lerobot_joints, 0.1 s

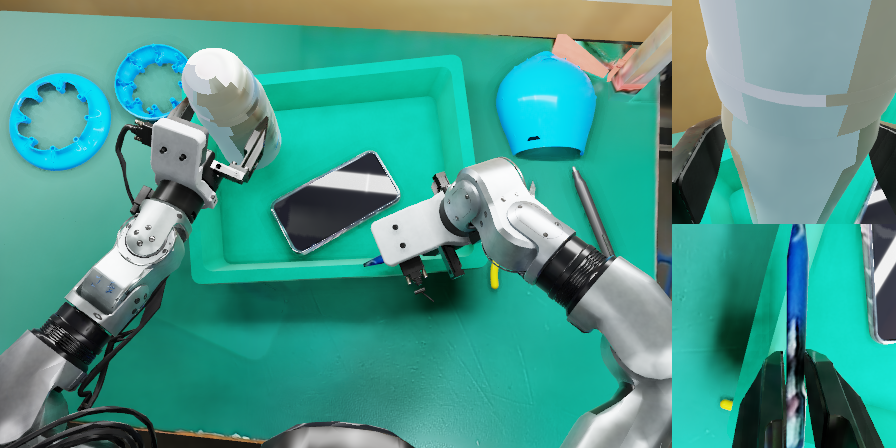R joints -95 -50 81 9 26 19 72, 288 -64 105, -14 27 -95, 92 38 -3, 9. L joints -61 79 -57 -9 -86 -1 12, 407 159 201, 92 -34 -21, -35 -94 0, 75. Camera 156 2 865, 20 5 -98, 5 -100 -4
{"right_j1.pos": -95.5, "right_j2.pos": -49.8, "right_j3.pos": 80.8, "right_j4.pos": 8.5, "right_j5.pos": 25.8, "right_j6.pos": 19.3, "right_j7.pos": 71.6, "right_grip.pos": 11, "left_j1.pos": -61.1, "left_j2.pos": 79.5, "left_j3.pos": -57.5, "left_j4.pos": -8.6, "left_j5.pos": -85.7, "left_j6.pos": -0.9, "left_j7.pos": 11.6, "left_grip.pos": 92}

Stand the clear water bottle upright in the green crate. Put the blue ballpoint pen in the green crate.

{"right_j1.pos": -95.8, "right_j2.pos": -44.8, "right_j3.pos": 80.5, "right_j4.pos": 13.2, "right_j5.pos": 25.8, "right_j6.pos": 21.2, "right_j7.pos": 70.0, "right_grip.pos": 0, "left_j1.pos": -59.9, "left_j2.pos": 77.6, "left_j3.pos": -58.3, "left_j4.pos": -7.4, "left_j5.pos": -83.8, "left_j6.pos": -2.7, "left_j7.pos": 10.9, "left_grip.pos": 70}
